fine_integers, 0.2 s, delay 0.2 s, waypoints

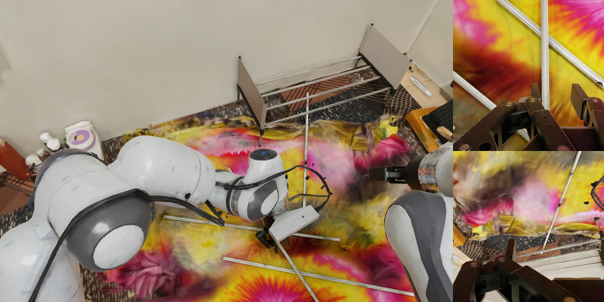R 349 -365 378, 48 -1 -88, 1 100 0, 88. L 288 -154 48, -38 -23 -90, -51 86 0, 38. Camera -2 -3 1009, 55 2 -84, 1 -100 -1
34887,-36499,37832,144,26453,-75,8840,28819,-15443,4757,7156,-25972,1645,3819

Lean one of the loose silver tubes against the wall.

34887,-36499,37834,145,26453,-76,8840,29088,-15658,4547,7139,-26263,1550,3842
